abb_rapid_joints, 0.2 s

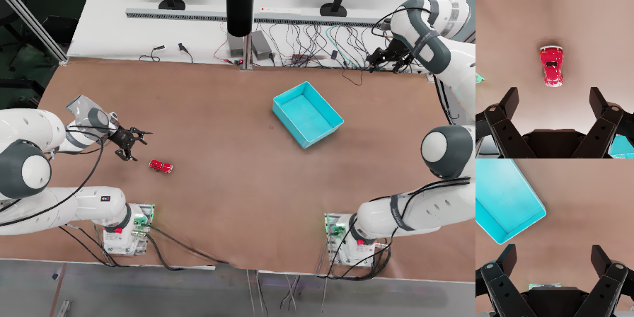R joints 3 2 -5 -95 -1 96 -2, 566 -550 416, -3 -3 -100, 2 -100 3, 88. L joints 6 -17 1 -164 -31 131 -43, 298 480 124, -14 -41 -90, 96 -29 -1, 88. Camera -153 9 1127, 40 1 -92, 4 -100 1
T_ROB_R: MoveAbsJ [2.9,2.2,-4.7,-94.7,-1.4,95.9,-1.5], vmax, fine, tool0;
T_ROB_R: g_MoveTo 87.6;
T_ROB_L: MoveAbsJ [5.6,-17.1,1.4,-164.0,-30.5,131.0,-43.0], vmax, fine, tool0;
T_ROB_L: g_MoveTo 87.6;

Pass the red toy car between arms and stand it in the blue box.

T_ROB_L: MoveAbsJ [2.0,-12.6,1.3,-167.7,-40.0,139.2,-38.9], vmax, fine, tool0;
